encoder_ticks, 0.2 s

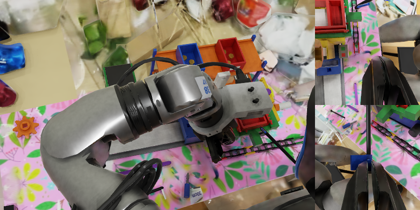R joints -39 -92 120 -6 79 -54 35, 110 -193 104, 35 76 -55, 68 -61 -41, 4. L joints -82 41 -60 -23 -66 72 -25, 181 -34 164, -21 -50 -84, -98 12 17, 0. Camera 20 194 715, 40 -21 -89, -28 -95 10
1605,999,3415,1981,2943,1432,2446,4,1115,2509,1365,1787,1297,2872,1759,0

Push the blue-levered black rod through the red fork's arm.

1620,1006,3420,1966,3012,1444,2491,0,1055,2438,1360,1822,1272,2946,1787,0
